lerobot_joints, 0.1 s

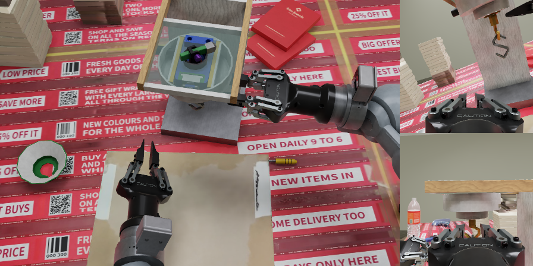R joints -14 41 -17 82 64 2 -55, 568 -56 243, 26 96 6, 97 -26 0, 30. L joints 5 -45 60 -125 -60 16 -77, 530 77 133, 98 -7 -21, -14 -93 -34, 16. Camera 126 24 840, 51 -6 -86, -11 -99 0
{"right_j1.pos": -13.8, "right_j2.pos": 41.1, "right_j3.pos": -16.6, "right_j4.pos": 81.5, "right_j5.pos": 64.4, "right_j6.pos": 1.8, "right_j7.pos": -54.5, "right_grip.pos": 30, "left_j1.pos": 5.3, "left_j2.pos": -44.8, "left_j3.pos": 60.0, "left_j4.pos": -125.1, "left_j5.pos": -59.6, "left_j6.pos": 15.6, "left_j7.pos": -76.5, "left_grip.pos": 16}

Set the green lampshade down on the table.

{"right_j1.pos": -13.8, "right_j2.pos": 41.1, "right_j3.pos": -16.6, "right_j4.pos": 81.5, "right_j5.pos": 64.4, "right_j6.pos": 1.8, "right_j7.pos": -54.5, "right_grip.pos": 30, "left_j1.pos": 0.4, "left_j2.pos": -41.8, "left_j3.pos": 55.6, "left_j4.pos": -128.3, "left_j5.pos": -78.0, "left_j6.pos": 31.3, "left_j7.pos": -79.9, "left_grip.pos": 15}
